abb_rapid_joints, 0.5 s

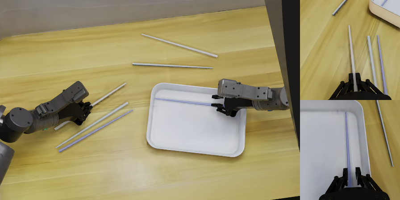R joints 8 55 -30 -86 10 4 53, 389 -234 49, 24 62 -74, 96 -24 10, 17. L joints -18 43 40 -88 -17 27 -41, 425 136 29, 29 -61 -74, -90 -44 2, 6. Camera 150 -11 1100, 25 -3 -97, -13 -99 0
T_ROB_R: MoveAbsJ [8.3,55.0,-29.9,-85.6,10.4,4.2,52.6], vmax, fine, tool0;
T_ROB_R: g_MoveTo 16.7;
T_ROB_L: MoveAbsJ [-17.8,43.4,40.2,-88.4,-17.0,27.0,-41.3], vmax, fine, tool0;
T_ROB_L: g_MoveTo 5.9;

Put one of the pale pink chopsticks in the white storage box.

T_ROB_R: MoveAbsJ [19.6,53.0,-31.1,-82.4,8.5,8.2,61.4], vmax, fine, tool0;
T_ROB_R: g_MoveTo 25.5;
T_ROB_L: MoveAbsJ [-22.9,36.7,43.9,-91.5,-14.7,33.2,-41.1], vmax, fine, tool0;
T_ROB_L: g_MoveTo 0.0;
